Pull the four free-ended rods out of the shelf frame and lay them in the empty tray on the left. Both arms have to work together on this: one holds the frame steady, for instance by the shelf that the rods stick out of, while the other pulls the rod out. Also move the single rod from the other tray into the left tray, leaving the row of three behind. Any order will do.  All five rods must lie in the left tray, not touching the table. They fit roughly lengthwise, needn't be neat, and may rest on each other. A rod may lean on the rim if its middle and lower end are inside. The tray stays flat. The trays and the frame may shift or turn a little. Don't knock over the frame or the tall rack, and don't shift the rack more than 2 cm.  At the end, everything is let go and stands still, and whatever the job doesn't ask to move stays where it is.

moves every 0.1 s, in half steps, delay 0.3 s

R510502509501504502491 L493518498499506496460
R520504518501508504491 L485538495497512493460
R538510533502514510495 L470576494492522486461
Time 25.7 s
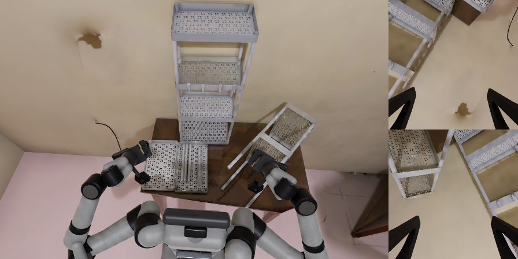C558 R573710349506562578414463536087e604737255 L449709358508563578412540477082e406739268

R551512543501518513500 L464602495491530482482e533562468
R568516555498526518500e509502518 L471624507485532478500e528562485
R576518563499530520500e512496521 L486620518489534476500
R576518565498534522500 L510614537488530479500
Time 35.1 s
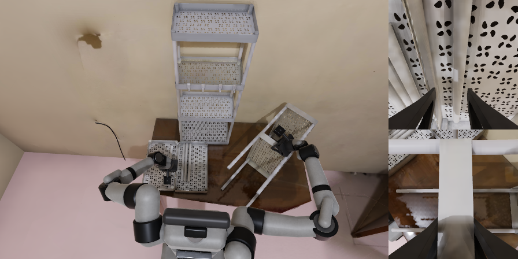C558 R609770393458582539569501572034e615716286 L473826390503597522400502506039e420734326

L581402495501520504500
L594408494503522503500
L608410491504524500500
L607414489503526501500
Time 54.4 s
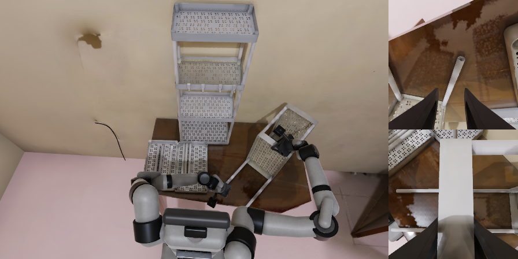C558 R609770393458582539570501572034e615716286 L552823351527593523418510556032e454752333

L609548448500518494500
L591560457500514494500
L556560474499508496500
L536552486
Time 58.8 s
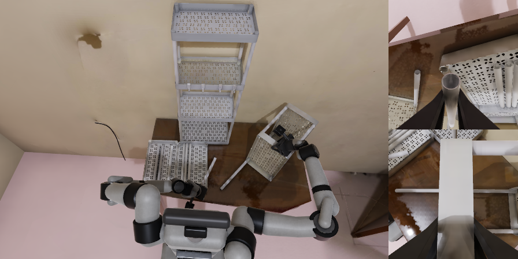C558 R609770393459582540570500572034e615716286 L504821355520592533408506539014e418733321

L370492552502480506490
L364494554502478506490
L362496555502478506490
L364504554500478506490
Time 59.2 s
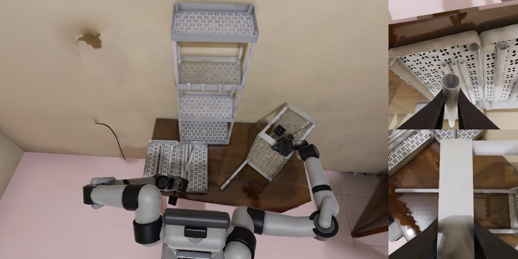C558 R609770393459582540570500572034e615716286 L479820364513592536404503526014e410721315

L368508553500478506490
L381524548500480504490
L391540540500482504490
L427562522499488503490
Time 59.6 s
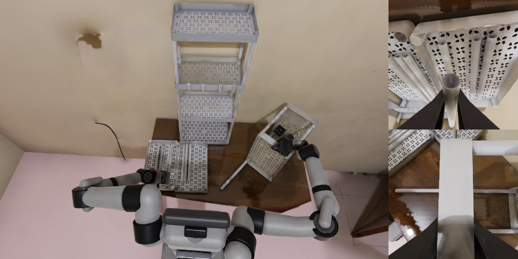C558 R609770393459582540570500572034e615716286 L456821373505593537401500513014e407716312

L464578507498494501490
L500572500
L509558501
L507538506
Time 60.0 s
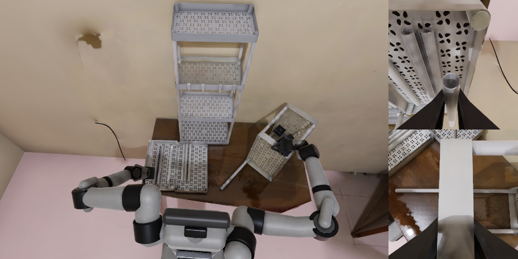C558 R609770393459582540570500572034e615716286 L438834379499593537400497504014e407721312

L503526507
L503510507
L500500506
L500496504
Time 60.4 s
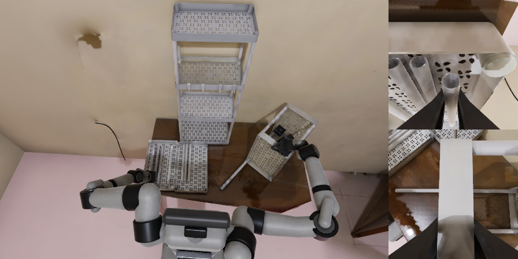C558 R609770393459582540570500572034e615716286 L439842378499593537400498504014e409728314

L500496506
L500498504
L498498505
L500498504
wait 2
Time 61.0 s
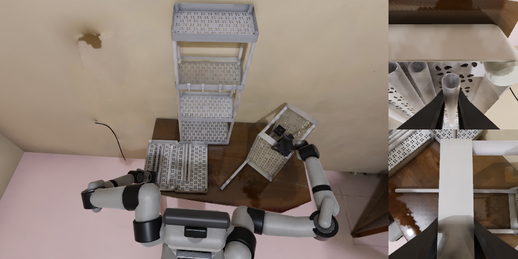C558 R609770393459582540570500572034e615716286 L439842379500593537400498504014e410728314

hold
L500498500500500500516
L500496500500500500516
L500476500500500500513
L501456502
L513428501500504500500
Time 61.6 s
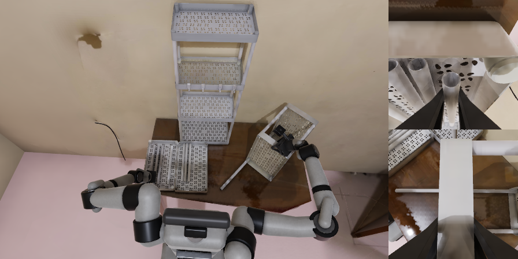C558 R609770393459582540570500572034e615716286 L439842379500593537400498504028e409727314

L521412498500506504500
L561420492501512502500
L590438489501516502500
L612466481496520501500
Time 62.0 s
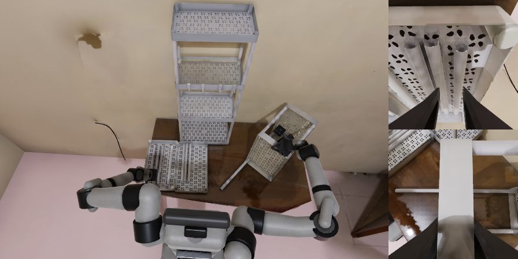C558 R609770393459582540570500572034e615716286 L446828379502592538400499508028e408721313

L630484481498524501500
L638492481500524500500
L638498480498526501500
L637500482498526501500
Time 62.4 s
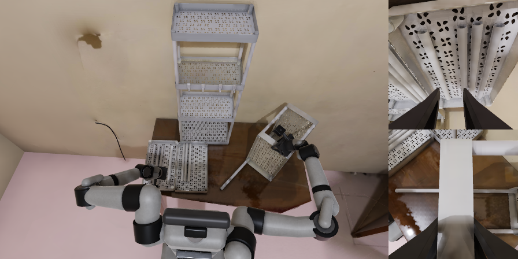C558 R609770393459582540570500572034e615716286 L464822377506593537402499519028e410720316

L635498485500526500500
L633500484501526502500
L632502482501526502500
L634502481500526500500
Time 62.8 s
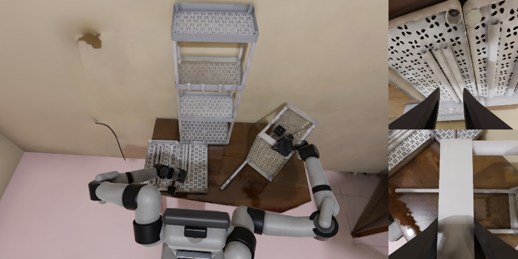C558 R609770393459582540570500572034e615716286 L495822373513593535407500537028e420731325

L634502481500526500500
L635506478501526502500
L636510476501526502500
L633524477500526500500
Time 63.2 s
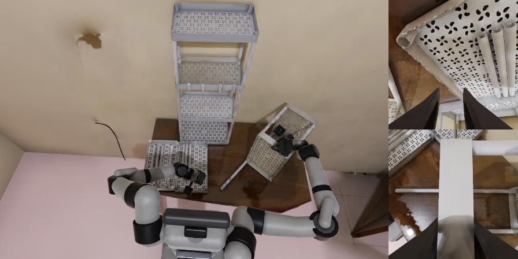C558 R609770393459582540570500572034e615716286 L518822371519593533414499551028e433739332

L628538481500526500500
L599558484498520501500
L577568483497514499500
L543566490498508501500
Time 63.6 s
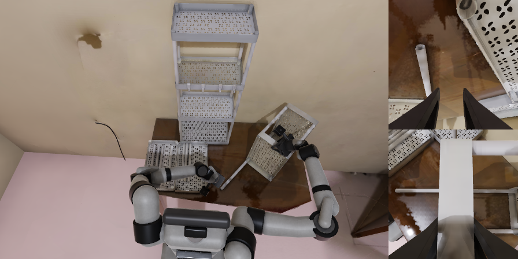C558 R609770393459582540570500572034e615716286 L543828370522593531423497564028e453747337

L519558493
L511538496
L509526496
L507514495
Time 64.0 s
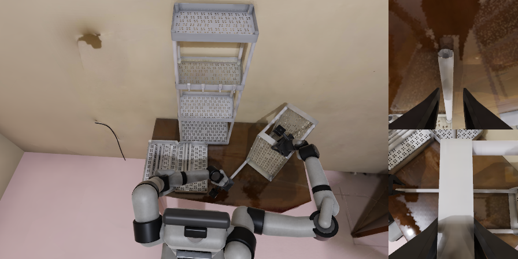C558 R609770393459582540570500572034e615716286 L552841369524593529427497569028e468752336

L502506495
L502502495
L500502496
L500500496
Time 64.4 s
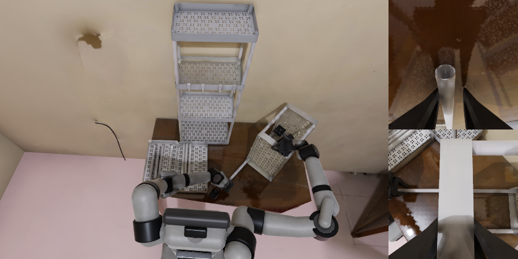C558 R609770393459582540570500572034e615716286 L554845369524593528427498569029e471753335

L500502496
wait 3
L503500497499500498478
L505500496499500498478
L503500497500500500490
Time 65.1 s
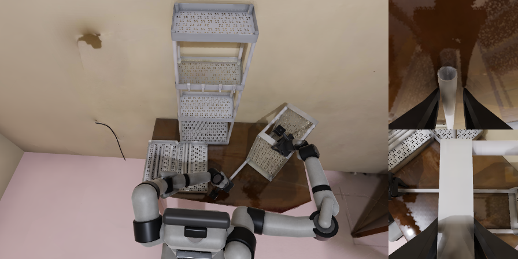C558 R609770393459582540570500572034e615716286 L554845369524593528428498569023e471753335

L500500500501500502493
L493500492501500502493
L485500484500500500493
L481498477e474494504
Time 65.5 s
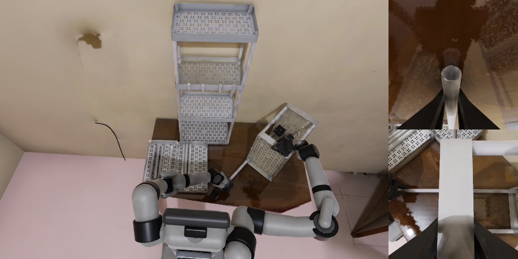C558 R609770393459582540570500572034e615716286 L554845368525593528428499569015e471753335

L474502471e471494503
R503504501 L466504468
R503504501 L464504467
L471488479
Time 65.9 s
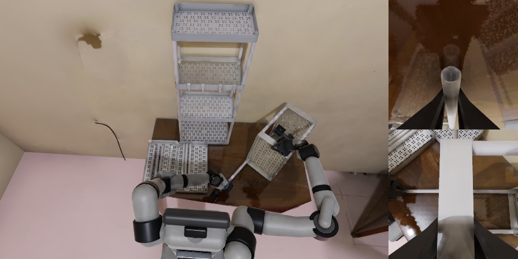C558 R609769393458582540569501572034e615716286 L552844364526592529428499569015e466753334

L478472500
L482438509
L478412510501498504490
L448410516503490503490
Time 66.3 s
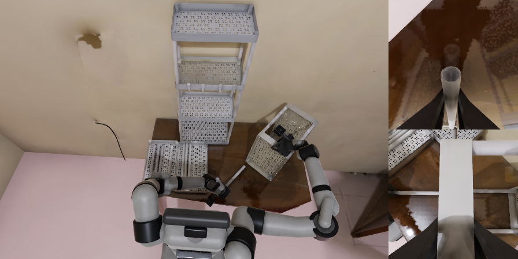C558 R609770393458582540570500572034e615716286 L548840358526593527428500569015e459751335

L420420520503482503490
L378456517502472506490
L359476517502466506490
L348494517501466504490
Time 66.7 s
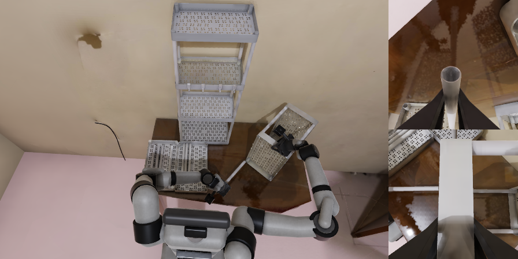C558 R609770393459582540570500572034e615716286 L539823358525593528423501564015e445744335

L347502520501466504490
L350502521500466504490
L355498525499468503490
L361494534501468502490
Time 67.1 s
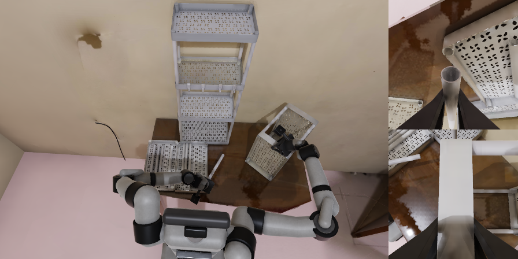C558 R609770393459582540570500572034e615716286 L512821361516593534410500544015e426735328

L361490546503468501490
L366490553503470501490
L368492557503470501490
L381514554501474502490
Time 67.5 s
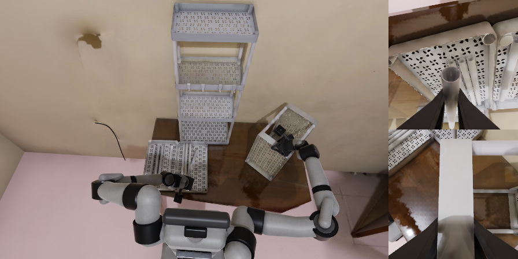C558 R609770393459582540570500572034e615716286 L485821367509593536403500524015e414725320

L394534547501476504490
L432560528501484502490
L466580507497492499490
L493578498
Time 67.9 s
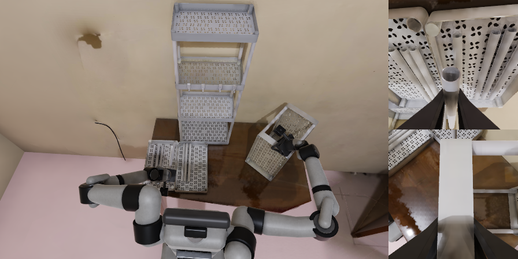C558 R609770393459582540570500572034e615716286 L464824377502592538400499508015e410722316

L508560499
L507536508
L503526507
L500512506
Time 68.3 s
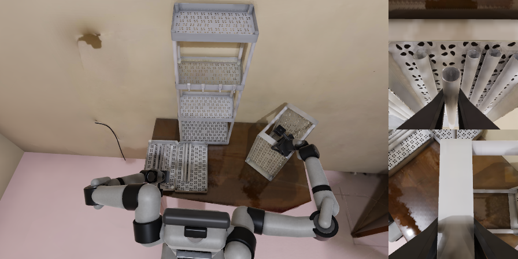C558 R609770393459582540570500572034e615716286 L460840376501593536400499504015e412729317

L502502506
L501496508
L499496509
L499496509
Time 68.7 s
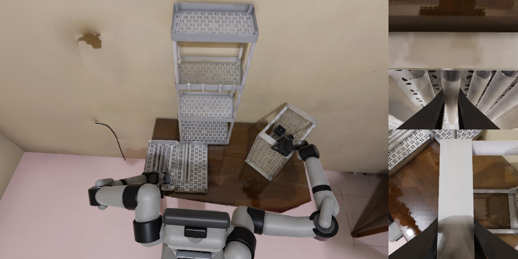C558 R609770393459582540570500572034e615716286 L460843376501593536400500504015e414732318

L498496507
L500498504
hold
hold
hold
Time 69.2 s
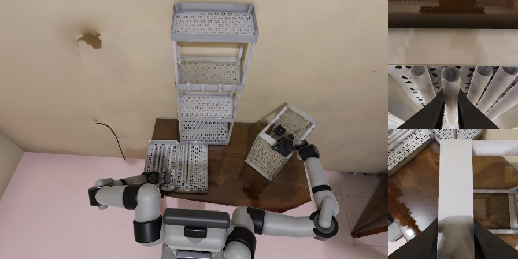C558 R609770393459582540570500572034e615716286 L460842377501593537400500504015e414732318

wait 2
R500500500500500500537 L500498500500500500516
R500500500500500500537 L500494500500500500516
R506482493500500500532 L500484500500500500513
R512460487500498500512 L500472500
R523432481 L496444506
R524412480506498500500 L490426508
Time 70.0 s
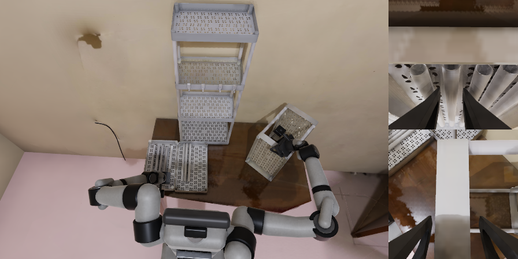C558 R610771392459582539570502571068e615717285 L461842377502593537400500504029e413731318

R521426483 L490424514
R513448484 L490432519
R503472492 L490452514
R498486501 L492464512
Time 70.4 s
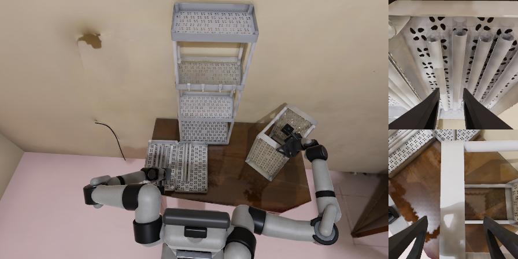C558 R615757387458582540570501571069e615720282 L462828380503592538400502504029e411724317

R497490503 L493482505
R495490504 L495494498
R495490504 L493500494
R497490503 L493500494
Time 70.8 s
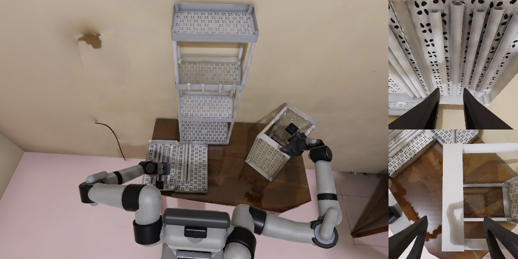C558 R616756386458582540570502571069e614721280 L461821383503592538400501504029e410719317

R496492501 L493500494
R496496501 L497500497
R498496501
hold
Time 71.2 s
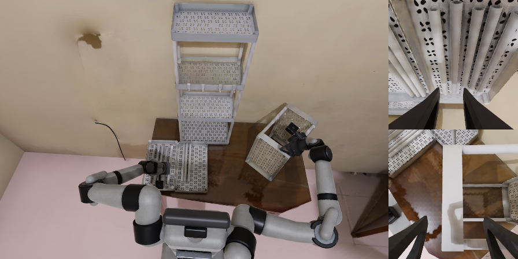C558 R616755386458582540570501571069e614721280 L461821383502593538400501504029e410719317

hold
hold
hold
hold
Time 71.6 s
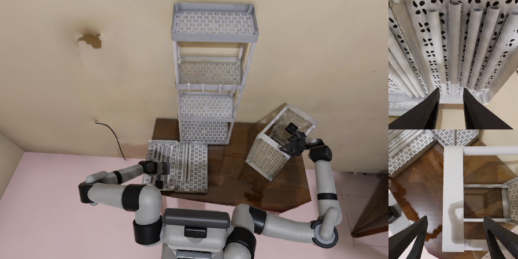C558 R616755386458582540570501571069e614721280 L461821383502593537400500504029e410719317

hold
hold
hold
hold
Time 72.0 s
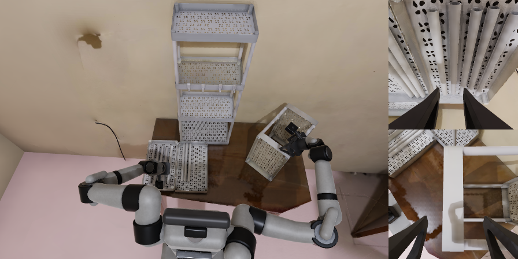C558 R616755386458582540570501572069e614720280 L461821383502593537400500504029e410719317

hold
hold
hold
hold
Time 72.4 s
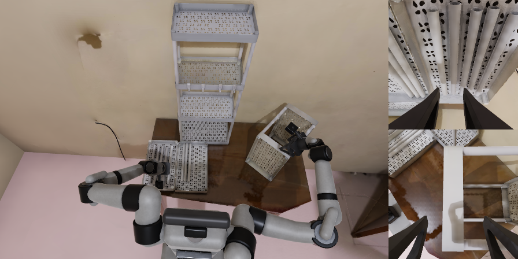C558 R616755386458582540570501572069e614720280 L461821383502593537400500504029e410719317

hold
hold
hold
hold
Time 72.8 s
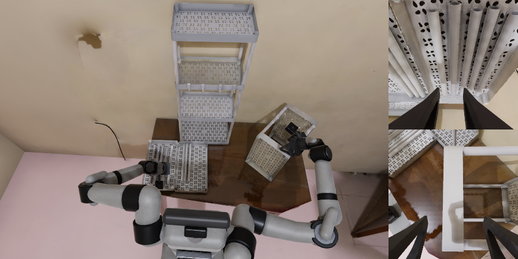C558 R616755386458582540570501572069e614720280 L461821383502593537400500504029e410719317

done
